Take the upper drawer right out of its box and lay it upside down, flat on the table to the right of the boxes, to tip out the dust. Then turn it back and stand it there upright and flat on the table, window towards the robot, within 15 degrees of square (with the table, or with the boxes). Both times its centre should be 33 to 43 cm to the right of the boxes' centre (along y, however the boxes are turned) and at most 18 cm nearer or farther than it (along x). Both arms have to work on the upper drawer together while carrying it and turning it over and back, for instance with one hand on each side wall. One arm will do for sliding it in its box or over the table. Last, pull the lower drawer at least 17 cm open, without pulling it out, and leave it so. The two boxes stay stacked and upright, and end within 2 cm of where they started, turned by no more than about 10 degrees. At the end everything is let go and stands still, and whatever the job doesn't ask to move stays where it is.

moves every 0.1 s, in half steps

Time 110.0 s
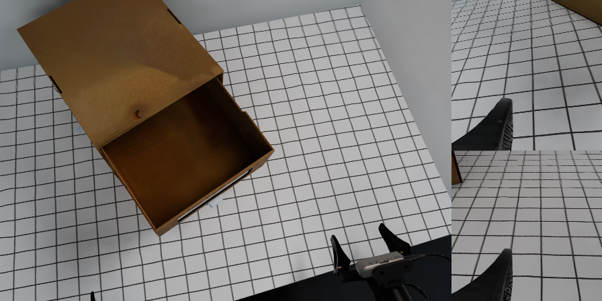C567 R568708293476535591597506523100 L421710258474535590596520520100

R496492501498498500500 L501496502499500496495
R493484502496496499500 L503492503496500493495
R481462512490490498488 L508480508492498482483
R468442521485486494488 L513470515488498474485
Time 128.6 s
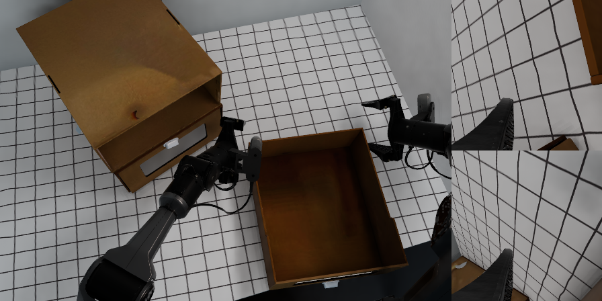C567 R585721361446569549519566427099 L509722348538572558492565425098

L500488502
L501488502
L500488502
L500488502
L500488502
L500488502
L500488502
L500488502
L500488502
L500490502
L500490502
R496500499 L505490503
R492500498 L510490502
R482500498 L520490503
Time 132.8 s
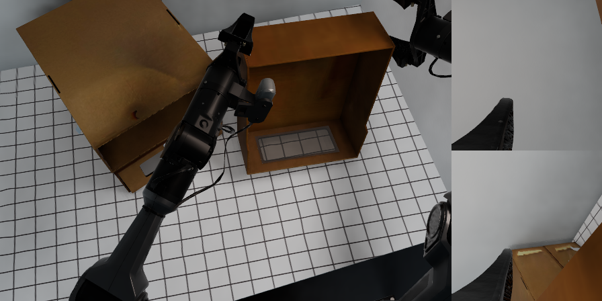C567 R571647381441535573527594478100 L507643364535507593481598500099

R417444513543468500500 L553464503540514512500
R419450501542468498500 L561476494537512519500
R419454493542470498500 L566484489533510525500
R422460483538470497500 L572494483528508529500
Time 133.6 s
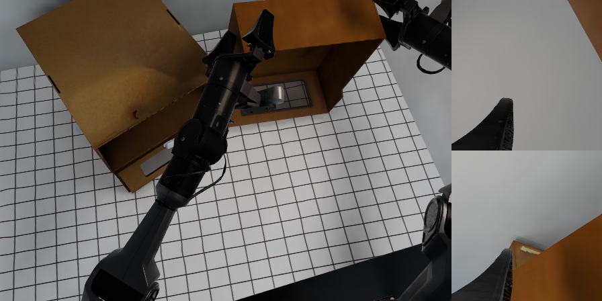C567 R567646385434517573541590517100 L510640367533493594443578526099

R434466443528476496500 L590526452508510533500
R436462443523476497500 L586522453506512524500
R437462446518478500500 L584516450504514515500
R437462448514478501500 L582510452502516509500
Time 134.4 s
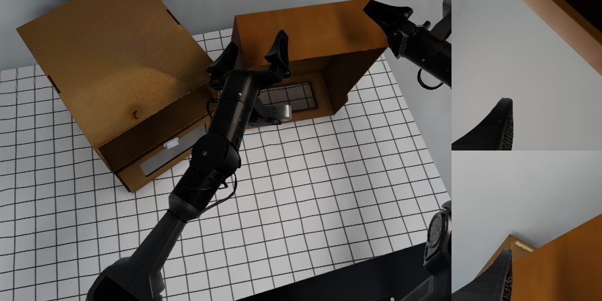C567 R567647379434512574547583529100 L514645363529498596425561524099

R436466449509476504500 L578506451501520504500
R435466453507476504500 L577504455501520502500
R432464457507476506500 L574500458500520498500
R432464459505476505500 L571498462501520494500
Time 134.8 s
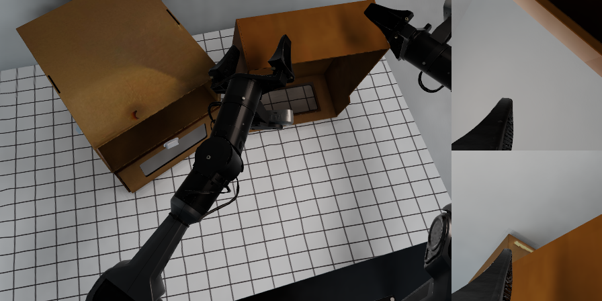C567 R567648379434512574548582530100 L515646362529499596423559524099

R432464459505476505500 L571498464501520494500
R434464459502476507500 L571498464499520494500
R433466461502476507500 L571498464501520494500
R433466461502476507500 L571498464501520494500
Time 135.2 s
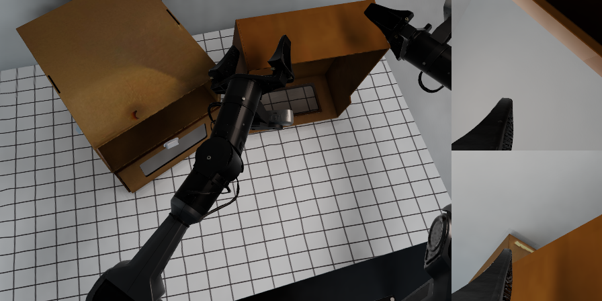C567 R567647378434511574548582530100 L515646362528499596423559524099

R433466461502476507500 L571498464499522494500
R433466461502476507500 L571498464499522494500
R433466461502476507500 L571498464501522496500
R431466461502476507500 L571496464501520494500
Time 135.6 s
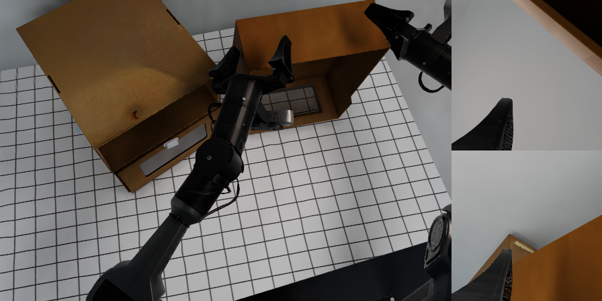C567 R567647378434511574548582530100 L515646362529499596422559524099

R431466461502476507500 L571498464501520494500
R431468461502476507500 L571500464501522494500
R431472461502476507500 L571504464499522494500
R433480461502476507500 L573516464499522496500
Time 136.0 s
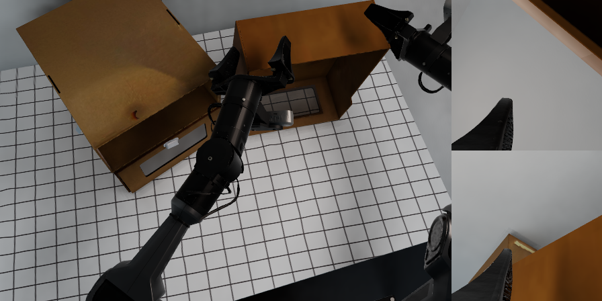C567 R567648378434512574548582530100 L515647362528499596423559523099

R433486463504476507500 L573524464499522496500
R433492463504476507500 L572534466497522495500
R432496465504476507500 L572542466497522495500
R433496453507476504500 L577542455497520503500
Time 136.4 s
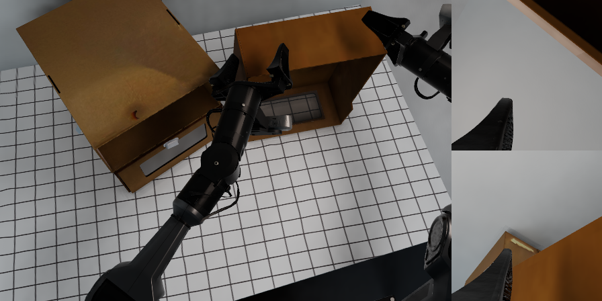C567 R567652378434512574548583530100 L515653362528500596422559522099

R436492441510476502500 L582540442499520512500
R442484416513476497500 L590530417500518527500
R447484397514478495500 L598530400498518534500
R449484387508480494500 L599530388495520536500
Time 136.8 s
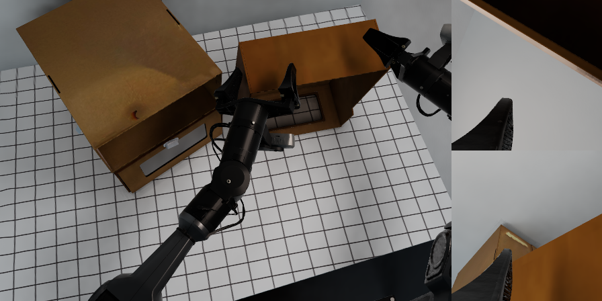C567 R569654370436511576553578533100 L518656354527504596413545522100

R448484384501482496500 L596530383491520529500
R449486387495484497500 L594532383490522524500
R452494392484488498500 L590536382488522516500
R454502394477492503500 L589538380484524508500
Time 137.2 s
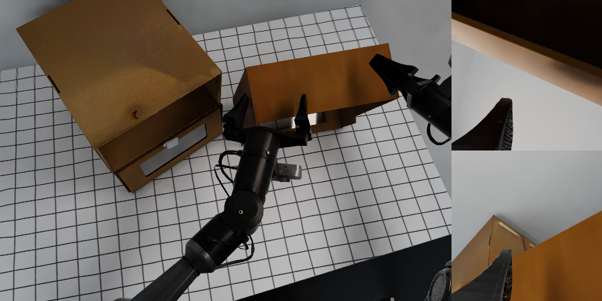C567 R571654356441517579559576527100 L522658340525512596408533520100

R453504406474492506500 L587538389485526503500
R458512411467496508500 L583540388483526496500
R460520412462498511500 L583544386482526491500
R455516429470494513500 L578538410483526492500
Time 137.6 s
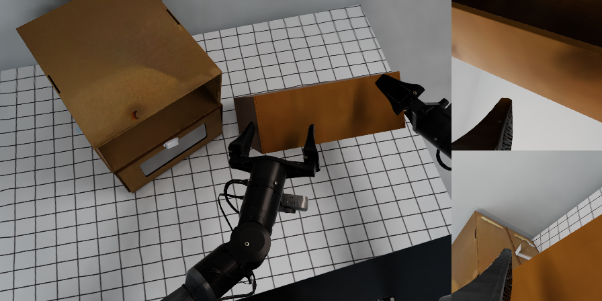C567 R573657346449529581561579510100 L525661328527518595408533520100

R459524430468496515500 L576542407482526489500
R464534427461500517500 L578548400480526489500
R460528437467496519500 L575544413482524489500
R462536435467496519500 L575550411482526491500
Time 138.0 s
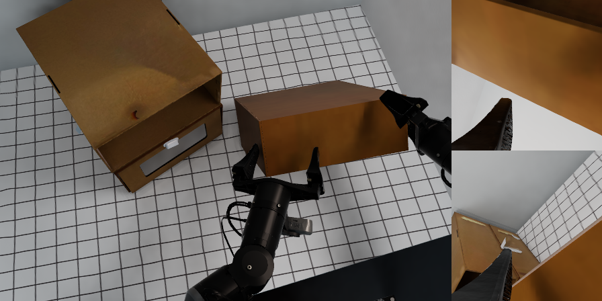C567 R576661339456539581560580494100 L527665319529523593409536520100

R466542428466498521500 L575558403481526493500
R467546426464498520500 L576562401481526495500
R466556430466496521500 L577574405480528499500
R465564432468494521500 L576584409479530503500
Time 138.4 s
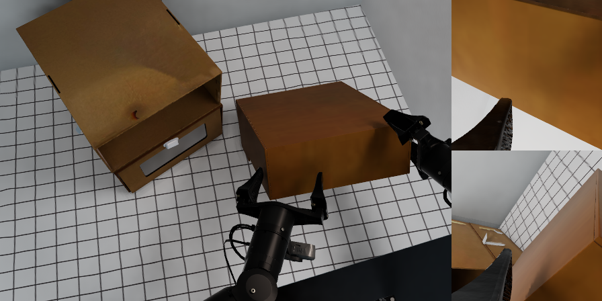C567 R579669331462548579557580479100 L529672309531529590409535520100

R465570434468492523500 L575592411480530505500
R457576457472486524500 L571600437481530510500
R451576480477482525500 L567602463483530510500
R450578496482480524500 L566604481485532513500
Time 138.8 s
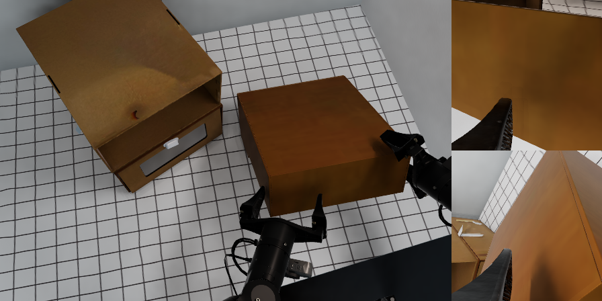C567 R581682327461556574555578470100 L531685305532539586407529522100

R450574512487480528500 L565602493485532513500
R449568525491480529500 L565594502487534511500
R449564531495478530500 L564588507487534509500
R450540519496480526500 L563560497491530504500
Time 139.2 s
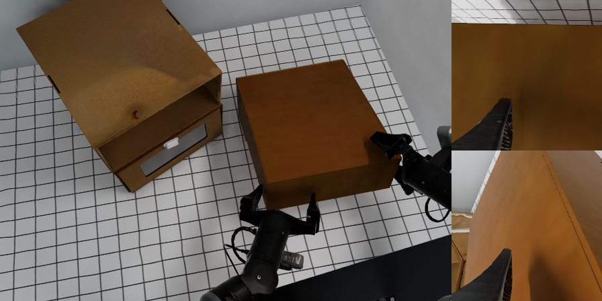C567 R581695333455556570552580470100 L532701311532548581406523524100

R450540521500482527500 L564556497493530502500
R453546526502480527500 L563558503495528503500
R453558534501478529500 L561566511495530505500
R450540519500480525500 L560546500494528501500
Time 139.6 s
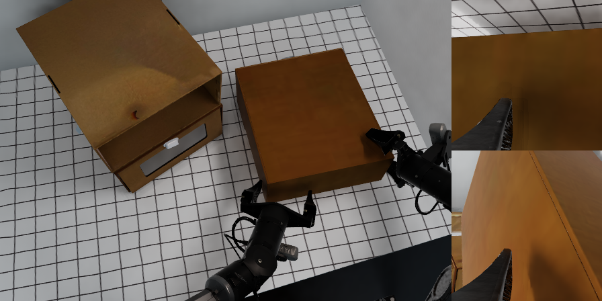C567 R582705339450552569548583473100 L532712316533553578406519527100

R446536518502478525500 L553544501494524499500
R444534517502476525500 L551542502496524499500
R444536519502476525500 L549544504496524501500
R443526515502476525500 L547540501496522499500
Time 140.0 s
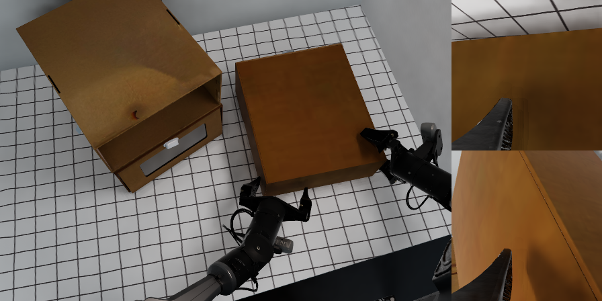C567 R582714344445549568545585474100 L532721321533556576406518529100

R443510507503478521500 L549522491497520497500
R442502502503478521500 L546514491497520497500
R438498501503478521500 L544510490497520497500
R436498499503478521500 L541512491497520497500
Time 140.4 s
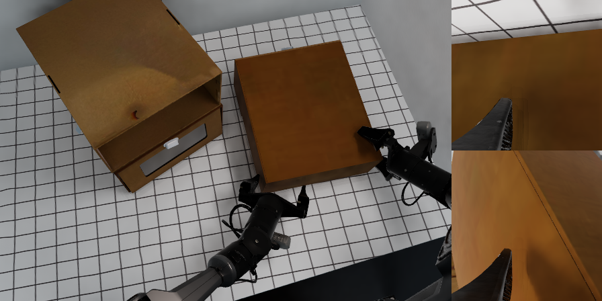C567 R582718347443547567543587476100 L532725324534558574406518529100

R437496497501478521500 L540512489497518497500
R437494497501478521500 L542510488499518498500
R437494495501478521500 L543508486499520498500
R439494496501478521500 L543508486499520498500
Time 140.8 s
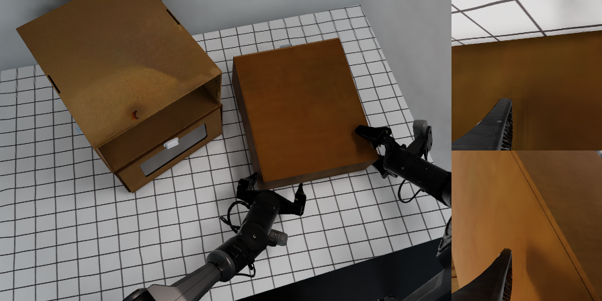C567 R581720349441545567542588478100 L531727325534558574406517530100

R438494493502478519500 L543508486497520497500
R439494489500478518500 L544508482497518497500
R440492485498480516500 L544506478497518497500
R440492483496480516500 L545506474497518497500
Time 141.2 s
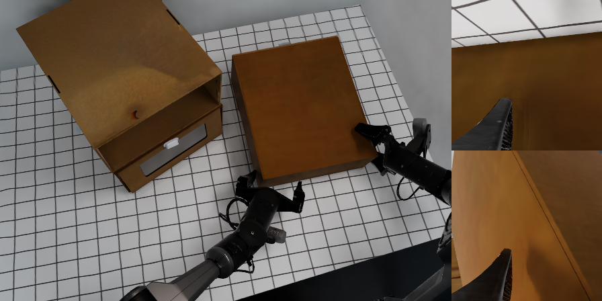C567 R580720351439543567541589480100 L530727327535558573406517530100

R443492482496480516500 L545506474497518497500
R443492482496480516500 L545506474497518497500
R443492482496482516500 L545506474497518497500
R441492481496482516500 L547506474497516497500
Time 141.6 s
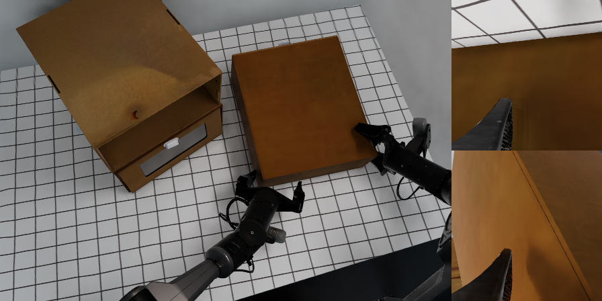C567 R580720351439543567541589480100 L530727327535559573406517531100

R441492480496480516500 L547506474497516497500
R443492482496480516500 L545506474499518498500
R443492480496482516500 L546506472499518498500
R441492480496482516500 L546506472499516498500
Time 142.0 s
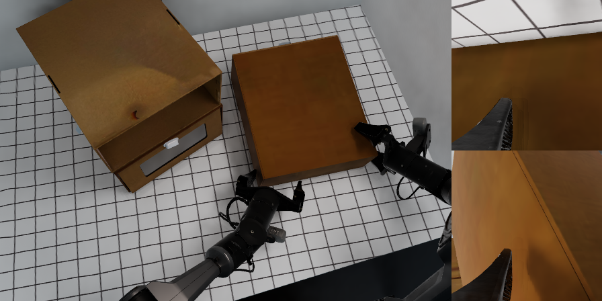C567 R581720351439543567540589480100 L530727327535558573406517531100

R441492480496480516500 L546506472497518497500
R441492480496480516500 L546506472497518497500
R447494481497484514500 L541506475499516498500
R454494485497484512500 L534508477498514500500
R471498491496490507500 L520512486498508501500
R489500495497496505500 L503516495499504504500
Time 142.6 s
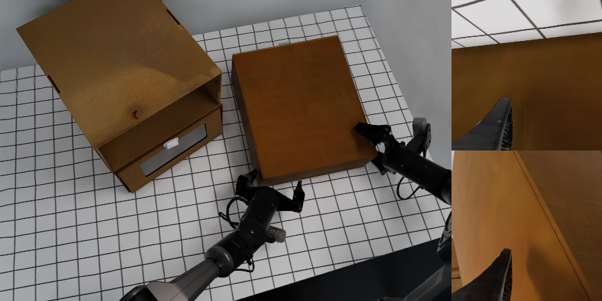C567 R581720351439542567541589480100 L530727327535558573406516531100

R506496499497496503500 L485516501499500504500
R526492504495498503500 L468516505499496506500
R541484510503502497500 L459512500500498508500
R555478518511508488500 L455502499505498512500
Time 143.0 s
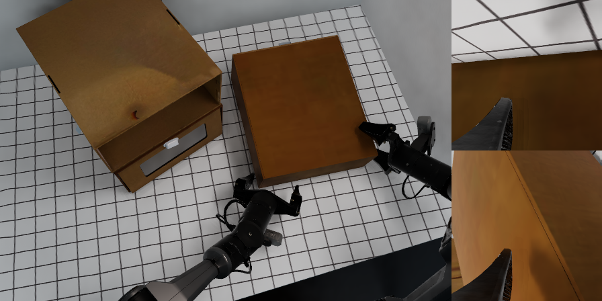C567 R584719351439543567540589479100 L528730325535560572407515533100

R529466534518506478500 L462492505512498517500
R503458548522502468500 L471488507516496520500
R496464542519500474500 L477490509514494518500
R504486519515496479500 L484494506508498510500
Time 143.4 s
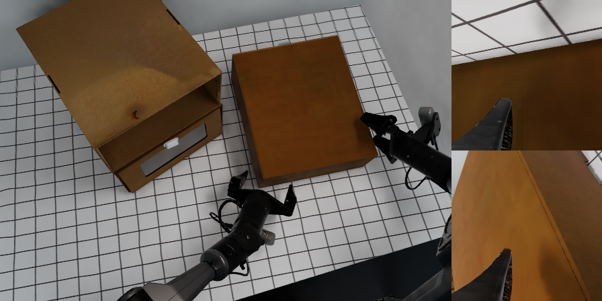C567 R584715356444544571551585487100 L525729326530559575406506533100

R518506500513492481500 L495496503499500504500
R516512485510490486500 L498496501496502501500
R506514477504490493500 L500494502496502499500
R494514474498488500500 L501490504497502495500
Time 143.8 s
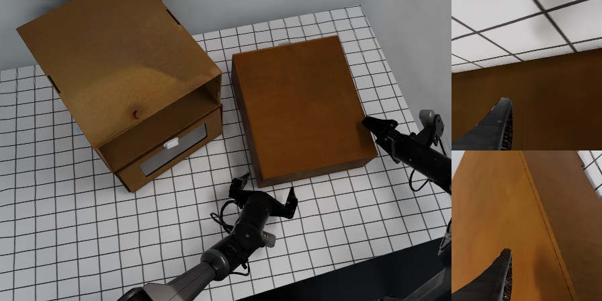C567 R586717354444544570557582494100 L526730325532561572407507535100

R490512475498490501500 L498488508
R491510477498490501500 L496488509
R493510478498492501500 L496488509500498498500
R493508480498492500500 L494488509
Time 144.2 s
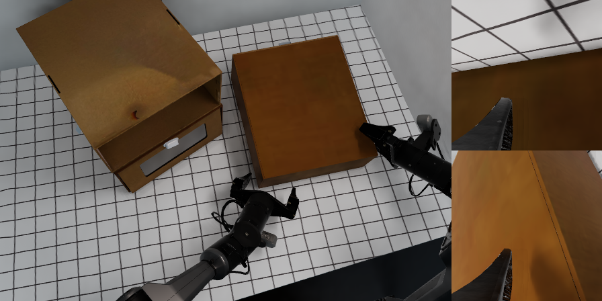C567 R585718351441544567556583495100 L527729325534562571407509536100

R493510480498492500500 L494490509500500498500
R494508482500494500500 L494490509
R497504487 L493490511
R498502493 L491490510
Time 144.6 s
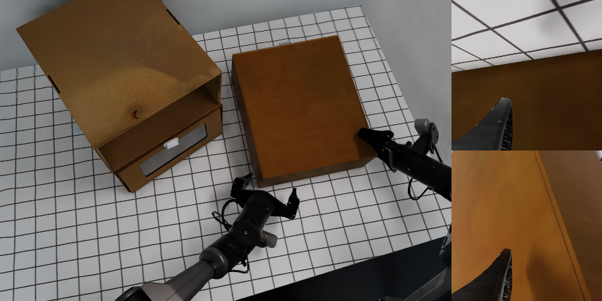C567 R584719349439544566556583496100 L528729324535562570408511537100

L491490510
L489490510
L491490510
L491490510
L491490510
L491490510
L491490510
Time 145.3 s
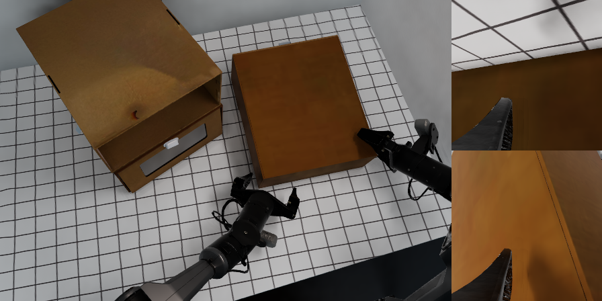C567 R583719349439544566556583497100 L528729325535562570408510537100

L491490510
L491490510
L492492508
L492494506
L492494506
L492494506
L492494506
L492494506
L492494506
L492494506
L493496504
L492496506
L493496504
L493496504
L492496506
L493496504
R496500499 L497496505
R492500498 L502496509
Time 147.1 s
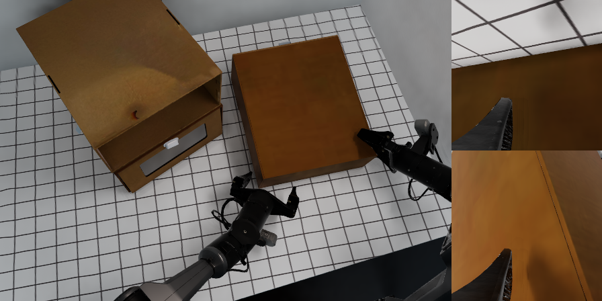C567 R583719349439544565556583497100 L527728325535561571408511537100

R484500496 L512494511
R476498496 L520498511
R472494497501498502500 L524504504500500500500
R469490499 L525506498498502501500
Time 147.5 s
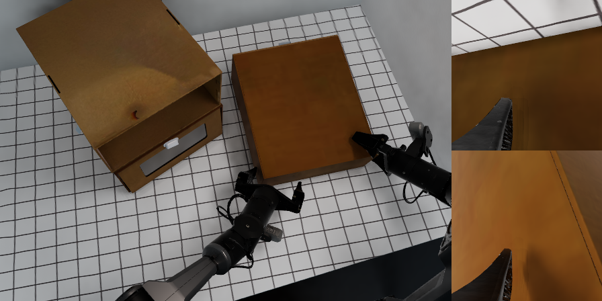C567 R580720347437544564555583496100 L530726327536560571408512536100

R470488497501496502500 L532506487498506500500
R470486495503494505500 L540502479500510498500
R461486492502490507500 L548500473499514496500
R453484489502486509500 L559496467499518494500
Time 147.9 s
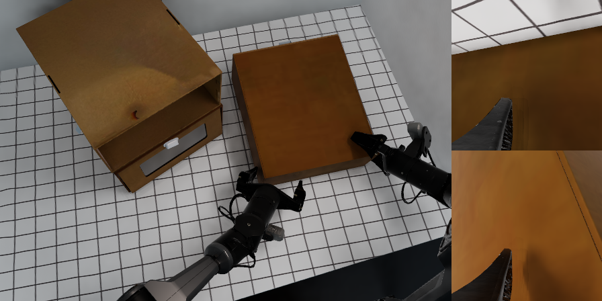C567 R580720347438544565555583497100 L531726328535561571407513535100

R449482488502486511500 L562496464499520494500
R446482485501484513500 L565494460499520494500
R448474483501486513500 L566488458502520492500
R451466482501488513500 L566480456502520492500
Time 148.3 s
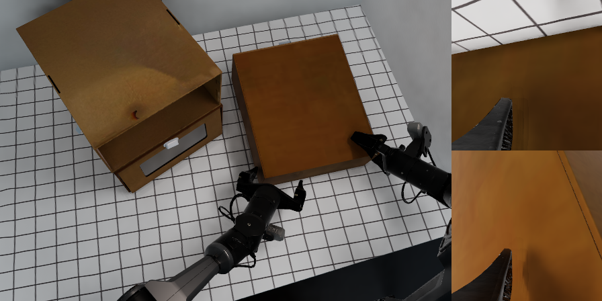C567 R580719347438544565556583497100 L531726328535560572407513534100

R452440478503490513500 L567452454504520491500
R451418474503494513500 L570426451509522490500
R448386469503496513500 L566384448514522485500
R443366463503498513500 L561354451517524481500
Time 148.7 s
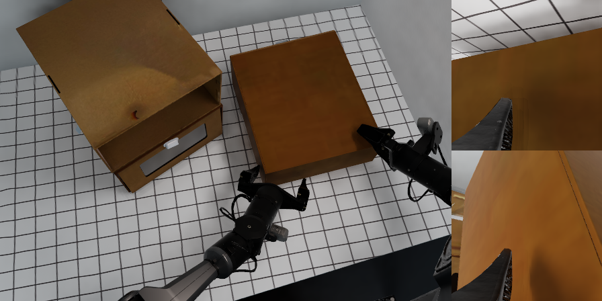C567 R580706346442541571556583498100 L531717326536557574407515534100

R436360460503496515500 L553338453520524478500
R428360456504496515500 L548332454520524476500
R423364452508492516500 L540334452519524472500
R418362447513488515500 L539338452518524469500
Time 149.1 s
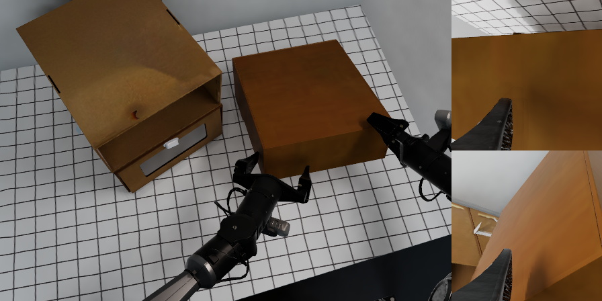C567 R578685342448537577556583498100 L529693325541547578409521535100

R418368441521486513500 L536350447516526467500
R417374435526484512500 L535358441514528466500
R419386429533484508500 L537374433516530469500
R418398422538482505500 L536386428515530473500
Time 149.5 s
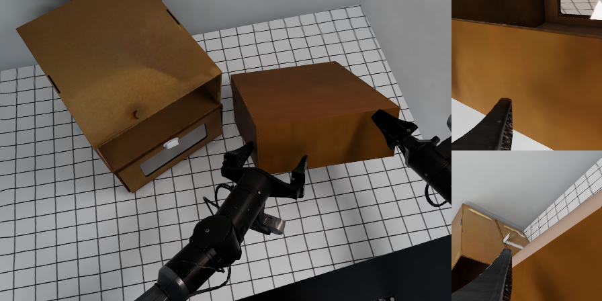C567 R574668335452526584559580509100 L524674322547537580412529538100

R419414419543482500500 L539400423516530477500
R421424417545482494500 L544408422517532480500
R424432416542482488500 L547412419513530479500
R426436416540484481500 L547414415512528478500
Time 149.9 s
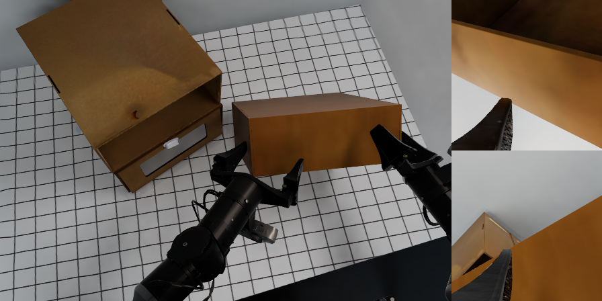C567 R570658326456512589568570524100 L520662316551530580415532542100

R429446419528484476500 L547416415503524472500
R435454422516486475500 L547422417494518466500
R440464434501486480500 L547430427483514461500
R446466444487486485500 L543434441477510457500
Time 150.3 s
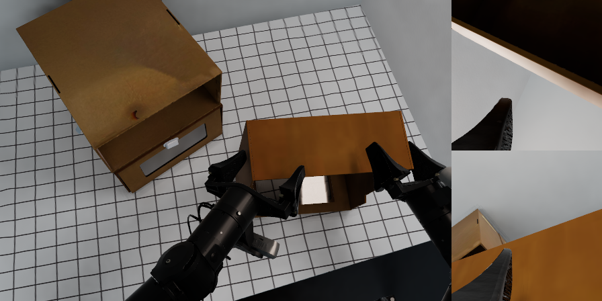C567 R568654318463513592579556524100 L519653309554529579420545539100

R451462457480484491500 L540434454474506455500
R453462466475484494500 L535434465472502454500
R455468475471484499500 L532440477470500456500
R457472483468486503500 L530448485468498455500
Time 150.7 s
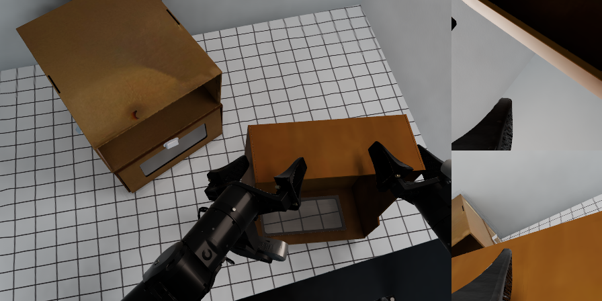C567 R568649315467528590585551515100 L519645307555531578428564525100

R458478496467486508500 L527460498468498455500
R459482507465486510500 L526476511465496457500
R460486521464488512500 L526492527461492458500
R460486529464490512500 L526500535462492462500
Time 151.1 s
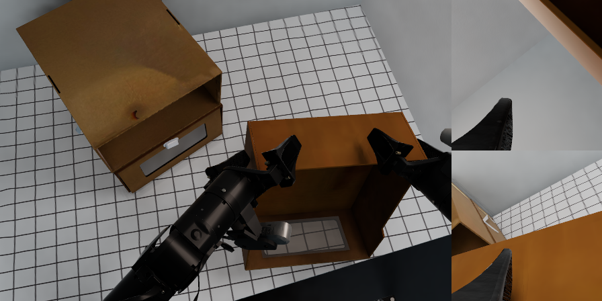C567 R568649320467545583585553505100 L517641311555534576440579508100

R460486519474490514500 L529504526470496470500
R461486515482490514500 L530508520476498473500
R462484513486490513500 L531508518480500479500
R459480515490492514500 L531508518482500479500
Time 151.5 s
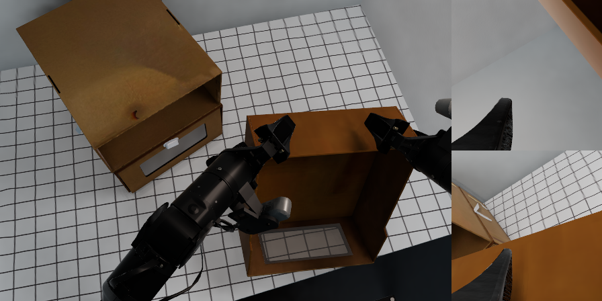C567 R568651325466555576584554498100 L516641317554537575446584497100

R460480513490492514500 L530508513484500482500
R459480509492492515500 L531510508486500482500
R460478503497492514500 L533508502487502485500
R461478501497492514500 L533508502487502485500
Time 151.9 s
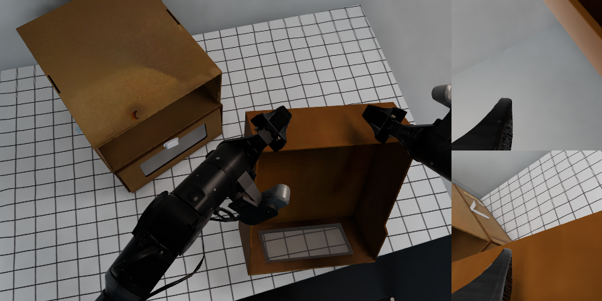C567 R568651328466559573583555495100 L515642320553539575448585492100

R460478503497492514500 L534506502487502485500
R459478507497492514500 L534508504487502485500
R460478503499492514500 L533508502489502485500
R459478498501492515500 L534506496491504486500
